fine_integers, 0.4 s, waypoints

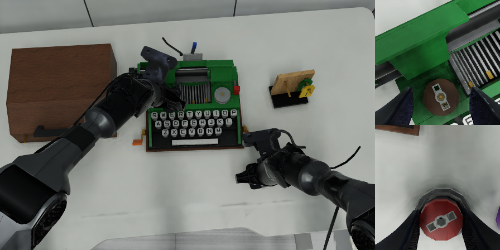R 252 -205 23, 17 2 -99, 13 -99 0, 38. L 443 10 99, 44 -24 -87, -48 -88 0, 51. Camera 23 -17 946, 37 -2 -93, -7 -100 0
25175,-20451,2286,-31169,-2053,-2616,3790,44327,1042,9911,28299,-7203,7623,5057

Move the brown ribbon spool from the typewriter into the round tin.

25175,-20451,2286,-31172,-2052,-2608,2896,44326,1036,7703,27869,-7967,7618,5178
